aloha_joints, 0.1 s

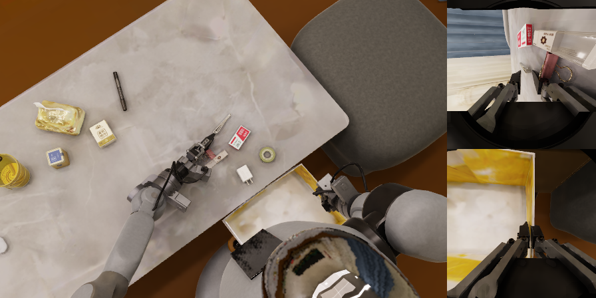R joints 57 -52 -156 117 38 -24 23, 104 -305 -47, 36 -3 -93, 4 -100 5, 5. L joints 26 -64 56 -64 59 -21 -24, 436 -124 19, 24 -92 -30, -7 29 -95, 26. Camera 123 64 1300, 20 -15 -97, -60 -80 0
[0.452, -1.121, 0.978, -1.121, 1.038, -0.365, -0.413, 0.26, 0.996, -0.904, -2.730, 2.035, 0.670, -0.418, 0.394, 0.05]

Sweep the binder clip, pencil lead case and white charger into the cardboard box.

[0.500, -1.100, 0.996, -1.226, 1.057, -0.294, -0.378, 0.27, 0.991, -0.943, -2.707, 2.035, 0.634, -0.444, 0.364, 0.00]
